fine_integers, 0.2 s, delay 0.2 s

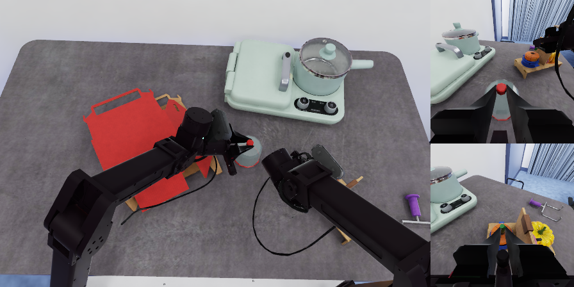R 302 -315 130, 43 -73 -53, -86 -51 1, 9. L 396 -117 117, 22 -89 -40, -97 -24 0, 19. Camera 0 2 850, 48 -4 -88, -2 -100 3
30222,-31548,13049,20842,-11777,11427,921,39569,-11683,11671,17116,-13444,11285,1933

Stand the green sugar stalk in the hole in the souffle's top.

30567,-31921,12236,20874,-11820,11490,0,39572,-11668,11655,17119,-13442,11283,0
